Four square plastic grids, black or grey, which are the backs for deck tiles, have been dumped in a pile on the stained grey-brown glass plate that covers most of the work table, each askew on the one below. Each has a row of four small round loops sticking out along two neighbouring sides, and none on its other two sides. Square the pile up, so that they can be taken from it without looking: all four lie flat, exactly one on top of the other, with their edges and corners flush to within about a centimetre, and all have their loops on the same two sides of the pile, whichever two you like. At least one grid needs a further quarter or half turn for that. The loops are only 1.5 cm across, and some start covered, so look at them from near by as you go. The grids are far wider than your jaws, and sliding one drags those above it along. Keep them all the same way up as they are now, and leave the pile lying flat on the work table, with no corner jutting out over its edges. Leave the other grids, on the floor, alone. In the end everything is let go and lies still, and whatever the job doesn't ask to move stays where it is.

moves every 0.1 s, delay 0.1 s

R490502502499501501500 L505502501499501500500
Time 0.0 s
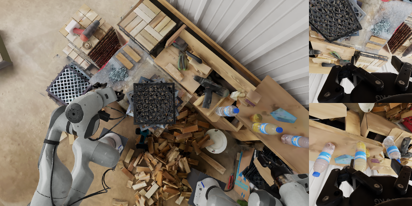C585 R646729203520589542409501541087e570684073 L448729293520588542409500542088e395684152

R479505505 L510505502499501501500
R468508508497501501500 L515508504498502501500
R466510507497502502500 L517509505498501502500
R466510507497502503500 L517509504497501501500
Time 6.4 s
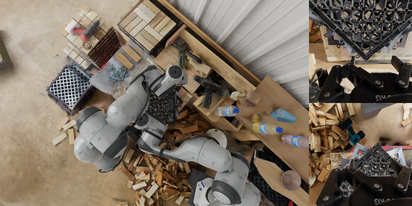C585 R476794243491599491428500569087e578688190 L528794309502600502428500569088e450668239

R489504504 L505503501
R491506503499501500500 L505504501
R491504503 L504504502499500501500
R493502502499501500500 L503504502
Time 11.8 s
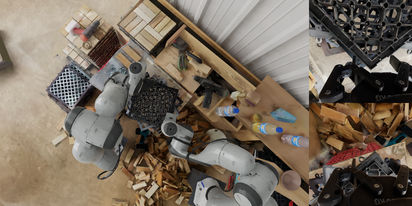C585 R522815239500600500415500448082e601680185 L474814317500600499415500447082e443666242

R519500513500486501500 L481500484500486500500
R518500515500486500500e510501500 L481500484500486500500
R516500516500485500500 L482499482500485500500
R515500517500485500500 L483499481501485500500
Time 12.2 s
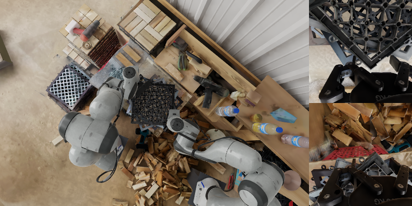C585 R530815244500600500428500430082e606681186 L466814310500600499428499430082e439663238

R515500518499486501500 L484499480501486500500
R514501519499486501500 L484500479500486500500
R512500520500485500500 L486500479500485500500
R510500518500486500500 L488499481501486500500
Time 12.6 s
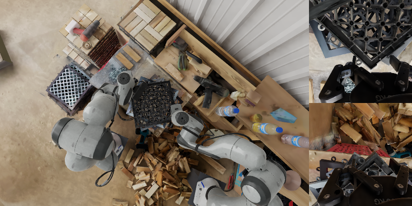C585 R536815252500600500445500417082e610683187 L459814302500600499445499416082e435661233

R506500511500492500500 L493500487501492500500
R504499510500493501500 L494499489500494500500
R503499509500492500500 L496500490500493500500
R503499508499494500500 L495500490500494500500
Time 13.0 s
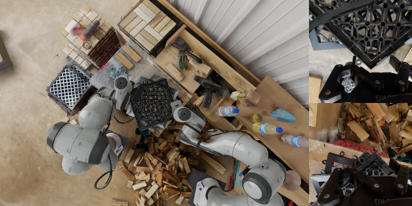C585 R539815257500600500457500410082e613686189 L456814297500600499457500410082e432659229

R503500507499496500500 L496499492500495500500
R501500506500496501500 L497500494500496500500
R501500504 L499500496
Re498499499 L499500498
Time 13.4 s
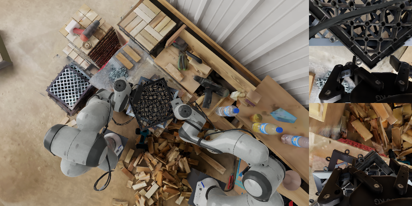C585 R540815260500600500463500407082e613687190 L455814294500600499464499407082e430659228

hold
R501499498 L498500502
R504499496 L496500504
R505500495500501500500 L495500504
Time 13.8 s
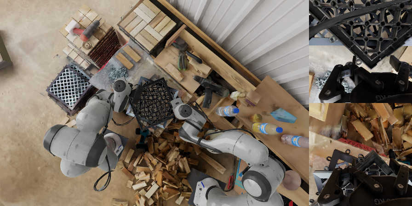C585 R541815260500600500463500407082e613687190 L454814294500600499464500407082e430659227

R504499494500502500500 L495500505500502500500
R502498494 L497499505
R502498495 L498499504
R501499497 L499500502
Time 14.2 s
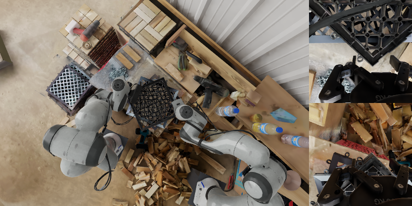C585 R542815259500600500462500408082e613686189 L453813295500600500462500407082e429659228

hold
hold
hold
hold
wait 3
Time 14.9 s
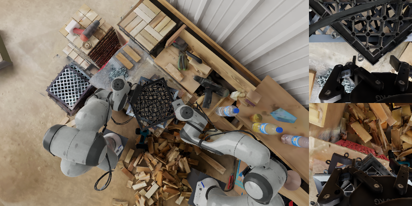C585 R542815258500600500462500408082e614686188 L453813296500600499462500407082e430659228

hold
R501505500 L500505499
R502509501 L500509499
R501511502 L500510499
R499509502 L501508500
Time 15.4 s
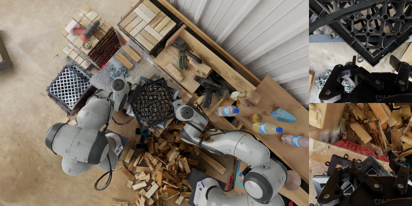C585 R543816258500600499462499408082e614686189 L452816295500600499462500407082e431659230

R496504503 L504503499
R494502504 L506501498
R494502505 L508499497
R495502504 L507499497
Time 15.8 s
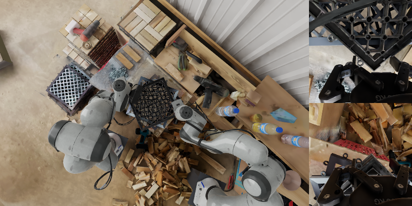C585 R541818259500600500462500408082e613687190 L454817295500600499462500408082e433660231

R496501499500502500500 L504499502500502500500
R497501495500504500500 L503499506500504500500
R496501490500507500500 L504500512500507500500
R494500486500509500500 L506501514500509500500
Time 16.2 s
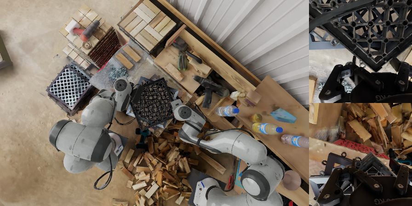C585 R540818258499600499458499409082e612687190 L456817296500600500458500409082e434660232

R490500482500512499500 L510500518500511500500
R486500480500514499500 L513500520499513500500
R484500480501515500500 L515500521499515500500
R484501481501515500500 L516500521499515500500
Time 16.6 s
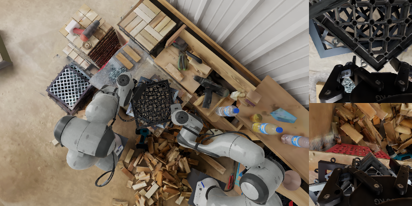C585 R535818251500600499442499419082e609684189 L459817304500600500442500418082e437662236

R484501483500515500500 L517500519500514500500
R482501484500515500500 L518500518500514499500
R481500485500514500500e480493495 L518500517500514499500
R481500485501514500500e479492494 L520500516499514500500
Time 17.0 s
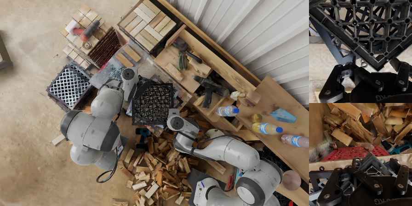C585 R529818243500600499425499433082e604682187 L466817312500600500426500433082e441665240

R479500487501515500500 L521500515499515500500
R478500488501515500500 L521500514499515500500
R478501490500515500500 L521500513500514500500
R477500491500515500500 L522500512500514500500
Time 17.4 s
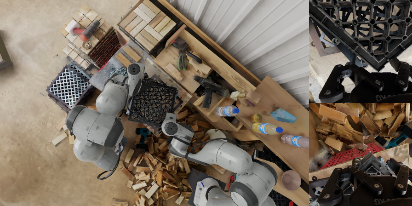C585 R521818237500600500413499451082e597680185 L474817318500600499413500451082e444668244

R476500492500514500500 L523500511500515500500
R477500494500514499500 L523500509499515500500
R476501496500515499500 L523499508500514500500
R475501496500515500500 L524499507500514500500
